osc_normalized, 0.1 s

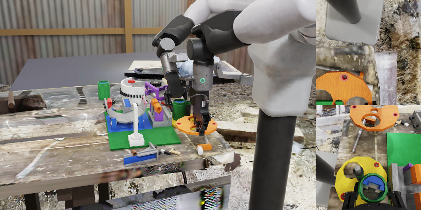R 333 -78 54, -14 68 -72, 98 20 -1, 51. L 299 179 73, 0 -2 -100, -18 98 -2, 8. Camera 489 1137 531, -6 -93 -36, -100 6 0

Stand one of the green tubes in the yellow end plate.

[0.000, 0.001, -0.008, 0.000, 0.000, 0.000, 0.70, 0.000, 0.000, 0.000, 0.000, 0.000, 0.000, 1.00]
